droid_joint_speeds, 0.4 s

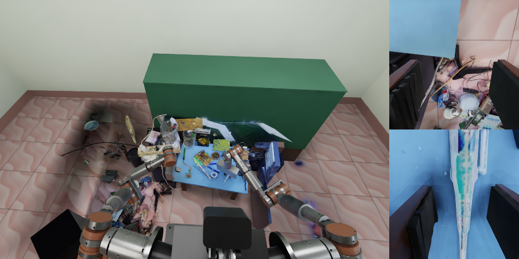R joints -50 96 70 -66 1 106 65, 494 -129 20, 8 -14 -99, -55 -83 8, 36. L joints -126 -78 138 -106 -40 116 20, 443 238 108, 0 -1 -100, -100 3 0, 44. Camera -93 63 1229, 63 4 -78, 5 -100 -1

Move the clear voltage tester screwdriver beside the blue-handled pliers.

[0.00, 0.00, 0.00, 0.02, 0.00, -0.02, 0.00, 0.50, 0.00, 0.00, 0.00, 0.00, 0.00, 0.00, 0.00, 0.38]
